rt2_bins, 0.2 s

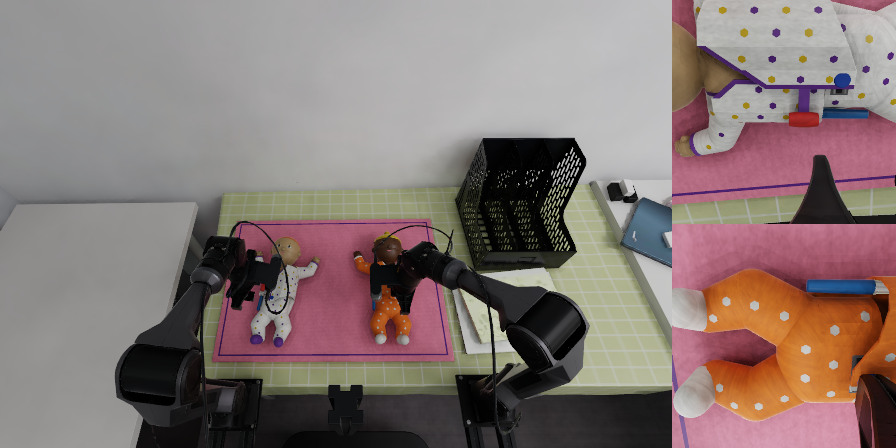R 237 -103 80, 4 11 -99, 100 -5 4, 0. L 242 262 120, 2 0 -100, -99 15 -2, 40. Camera -85 37 934, 53 1 -85, -2 -100 -2

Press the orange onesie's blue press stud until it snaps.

0 128 128 128 128 128 128 254 128 128 128 128 128 128 152
